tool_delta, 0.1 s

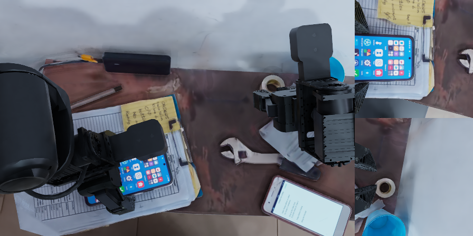R 175 695 279, -8 85 52, 99 1 14, 25. L -95 754 137, 23 97 8, 27 1 -96, 81. Camera 775, 0 95 32, 100 0 0

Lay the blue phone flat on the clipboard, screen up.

R503505510499497499499 L494498506499499501459
